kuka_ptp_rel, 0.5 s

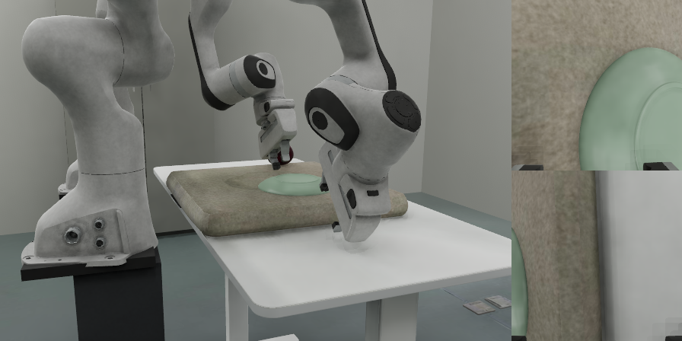R joints -57 29 38 -141 36 138 -8, 405 -272 58, -6 71 -70, -1 -70 -71, 77. L joints -19 14 -10 -145 -72 160 82, 400 21 96, 3 -44 -90, 3 -89 45, 56. Camera 18 -1091 302, 27 94 -19, 96 -27 -1

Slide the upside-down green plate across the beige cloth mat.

R: PTP_REL {A1 0.00, A2 -0.01, A3 0.00, A4 0.08, A5 0.00, A6 0.00, A7 0.00}
R: GRIP(78.0)
L: PTP_REL {A1 -0.33, A2 0.93, A3 -0.23, A4 0.63, A5 -0.86, A6 0.45, A7 0.47}
L: GRIP(55.9)
